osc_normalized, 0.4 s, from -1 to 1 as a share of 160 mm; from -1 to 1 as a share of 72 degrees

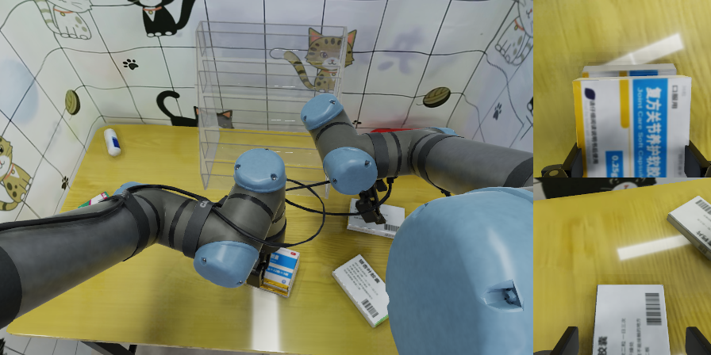R 533 -234 64, -12 -56 -82, -98 20 0, 87. L 395 29 45, 0 0 -100, 96 -30 0, 80. Camera 76 6 755, 61 3 -79, 4 -100 -1

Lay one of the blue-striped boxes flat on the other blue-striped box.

[-0.001, 0.014, -0.241, 0.001, -0.002, 0.000, -1.00, 0.001, 0.004, -0.071, 0.000, 0.000, 0.000, -0.83]
